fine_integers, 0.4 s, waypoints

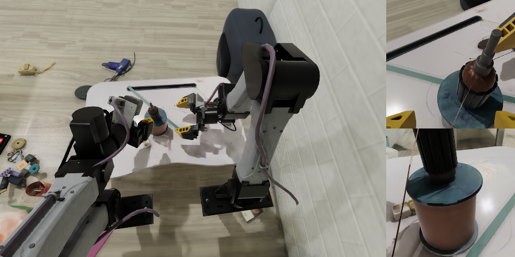R 282 -32 69, 14 97 -20, 99 -15 -4, 94. L 255 89 143, 74 -46 -49, -52 -85 1, 52. Camera -22 -4 650, 40 -11 -91, -13 -99 7
28167,-3224,6923,-14898,-12367,-11712,9400,25522,8859,14330,24041,-6753,13976,5188

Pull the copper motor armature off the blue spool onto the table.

28254,-2357,6609,-13692,-12503,-11871,9400,24978,8122,14070,23418,-7146,14243,5170
